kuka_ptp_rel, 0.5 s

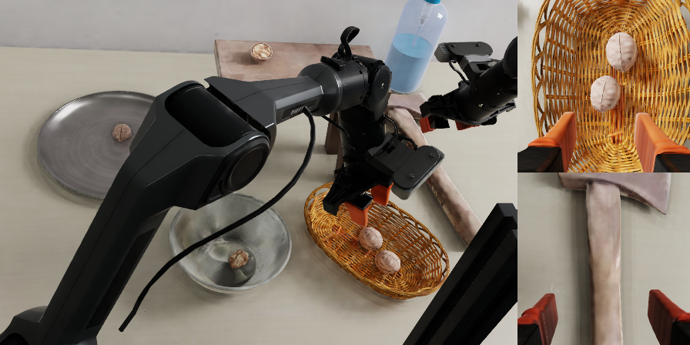R joints -9 107 -71 9 37 -13, 434 -279 107, 44 9 -89, 16 -99 -2, 66. L joints -51 124 -103 -20 64 97, 255 -106 95, -10 -32 -94, -64 74 -18, 43. Camera -263 201 704, 68 -18 -71, -11 -98 14

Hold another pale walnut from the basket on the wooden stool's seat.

R: PTP_REL {A1 0.31, A2 1.31, A3 -0.23, A4 -0.99, A5 -0.39, A6 1.26}
R: GRIP(66.4)
L: PTP_REL {A1 -0.05, A2 1.10, A3 -1.63, A4 -0.48, A5 0.87, A6 2.06}
L: GRIP(42.5)
